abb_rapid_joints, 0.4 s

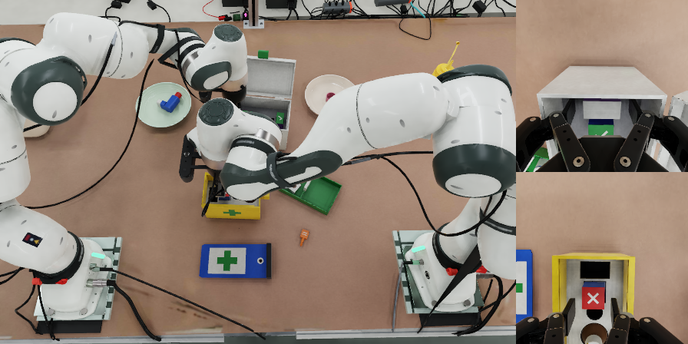R joints 73 24 0 -106 0 134 -14, 184 101 145, 0 7 -100, 100 -6 0, 44. L joints -22 34 -25 -103 19 133 -139, 458 64 89, 0 0 -100, 99 -13 0, 73. Camera -231 7 1070, 44 -1 -90, -3 -100 0
T_ROB_R: MoveAbsJ [73.5,24.2,-0.2,-106.2,0.1,133.9,-13.9], vmax, fine, tool0;
T_ROB_R: g_MoveTo 44.0;
T_ROB_L: MoveAbsJ [-21.7,33.8,-25.4,-103.4,19.0,132.9,-139.4], vmax, fine, tool0;
T_ROB_L: g_MoveTo 73.0;

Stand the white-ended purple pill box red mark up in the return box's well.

T_ROB_R: MoveAbsJ [67.7,14.6,2.4,-114.3,9.7,136.7,-25.4], vmax, fine, tool0;
T_ROB_R: g_MoveTo 77.9;
T_ROB_L: MoveAbsJ [-21.3,33.5,-25.8,-103.4,18.6,132.3,-139.0], vmax, fine, tool0;
T_ROB_L: g_MoveTo 4.8;
